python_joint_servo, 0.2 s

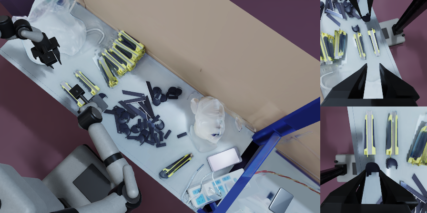R joints -42 12 -71 -100 17 61 -28, 351 145 56, 0 40 -92, 100 -2 -1, 34. L joints -33 81 -40 -90 15 -28 -77, 371 351 130, -13 -48 -87, -97 26 0, 31. Camera 318 -282 1368, 17 17 -97, 71 -71 0
right.servo_j([-0.739, 0.207, -1.243, -1.752, 0.303, 1.072, -0.488])
right.gripper.move(0.034)
left.servo_j([-0.573, 1.411, -0.704, -1.570, 0.256, -0.494, -1.336])
left.gripper.move(0.031)

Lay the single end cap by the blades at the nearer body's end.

right.servo_j([-0.730, 0.189, -1.258, -1.738, 0.291, 1.065, -0.484])
right.gripper.move(0.000)
left.gripper.move(0.029)
